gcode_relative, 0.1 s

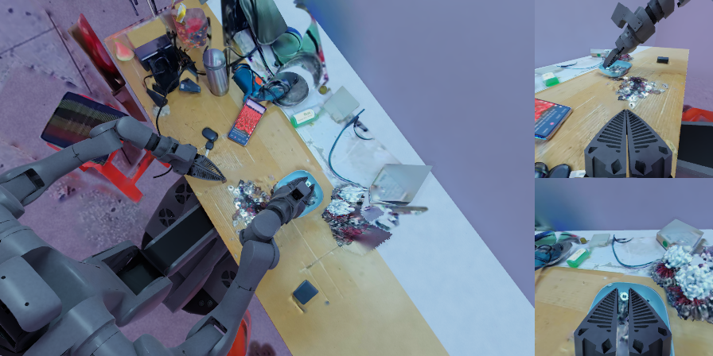R 613 -190 32, 73 2 -69, -6 -99 -10, 23. L 433 38 17, 30 -80 -53, -94 -35 -1, 0. Camera 309 -287 1294, 18 16 -97, 68 -73 0

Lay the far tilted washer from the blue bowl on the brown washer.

T1 G91 G1 X-0.1 Y0.1 Z-1.1
